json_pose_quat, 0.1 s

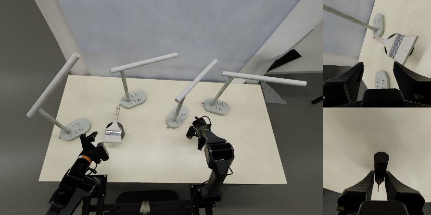R 293 -324 25, -16 -43 -89, 92 -39 2, 20. L 200 265 220, 83 -9 -55, -54 -36 -76, 60. Camera 0 9 1066, 43 -4 -90, 8 -99 8
{"right": {"position": [0.293, -0.324, 0.025], "rotation": [0.140, 0.809, 0.536, -0.194], "gripper": 0.020}, "left": {"position": [0.200, 0.265, 0.220], "rotation": [0.233, -0.716, 0.513, -0.413], "gripper": 0.060}}

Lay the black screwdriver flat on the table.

{"right": {"position": [0.288, -0.327, 0.019], "rotation": [0.139, 0.807, 0.536, -0.205], "gripper": 0.000}}
